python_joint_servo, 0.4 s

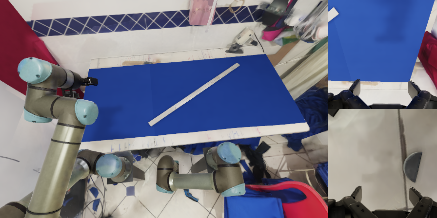R joints 173 36 67 -191 -90 -134, -90 40 -726, 0 -4 -100, 61 -79 3, 87. L joints 73 -128 112 -104 -83 -14, 367 380 435, 50 -1 -87, 1 100 -1, 87. Camera -123 30 1021, 47 -3 -88, -10 -99 -2
right.servo_j([3.014, 0.626, 1.166, -3.333, -1.575, -2.347])
right.gripper.move(0.087)
left.servo_j([1.274, -2.229, 1.954, -1.812, -1.450, -0.250])
left.gripper.move(0.087)

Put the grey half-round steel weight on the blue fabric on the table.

right.servo_j([2.679, 0.915, 0.839, -3.288, -1.547, -2.531])
